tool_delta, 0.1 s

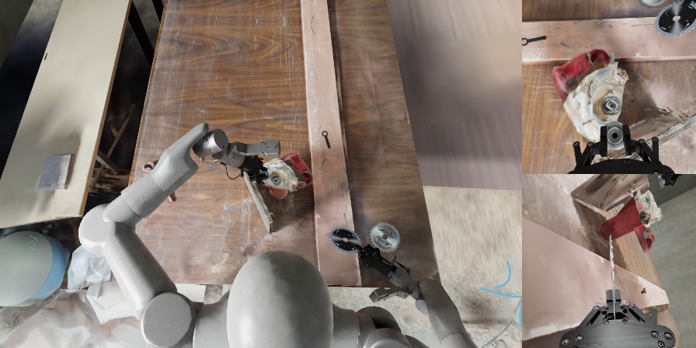R 341 1090 166, -75 20 63, 15 -87 46, 1. L 7 931 390, 57 82 2, 3 0 -100, 20. Camera 1187, 0 92 38, 100 0 0

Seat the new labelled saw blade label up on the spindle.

R507506516498501517499 L500500500500500500491
